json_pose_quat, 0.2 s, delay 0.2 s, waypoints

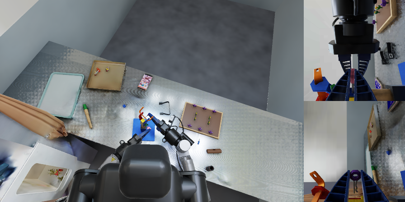R 415 -37 165, 72 70 0, 1 -1 -100, 19. L 316 -29 168, 68 -73 -1, -1 1 -100, 7. Camera 30 -36 1193, 43 -1 -90, 1 -100 2
{"right": {"position": [0.415, -0.037, 0.165], "rotation": [0.651, -0.652, 0.271, -0.280], "gripper": 0.019}, "left": {"position": [0.316, -0.029, 0.168], "rotation": [0.258, -0.263, 0.660, -0.655], "gripper": 0.007}}

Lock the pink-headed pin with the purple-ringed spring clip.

{"right": {"position": [0.416, -0.038, 0.165], "rotation": [0.648, -0.654, 0.272, -0.281], "gripper": 0.000}, "left": {"position": [0.322, -0.023, 0.168], "rotation": [0.257, -0.259, 0.659, -0.657], "gripper": 0.000}}
